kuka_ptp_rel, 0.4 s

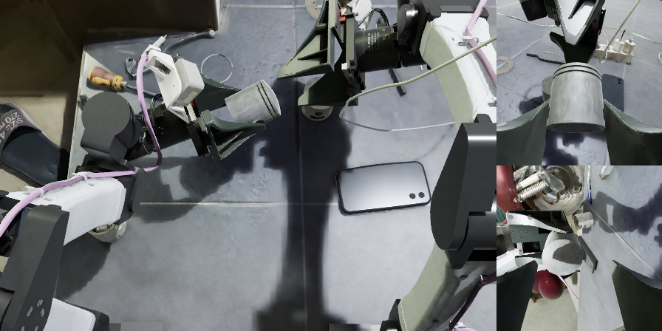R joints 0 111 88 -56 -66 9, 357 -72 195, 7 92 -39, 2 -39 -92, 87. L joints -15 93 30 68 54 -13, 319 -3 186, 36 -93 6, -92 -35 15, 57. Camera -2 -6 848, 34 1 -94, 1 -100 0

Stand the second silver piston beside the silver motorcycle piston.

R: PTP_REL {A1 3.09, A2 -3.35, A3 -7.08, A4 12.91, A5 0.68, A6 9.84}
L: PTP_REL {A1 0.06, A2 -0.32, A3 0.17, A4 -0.47, A5 -0.03, A6 0.09}
L: GRIP(44.2)
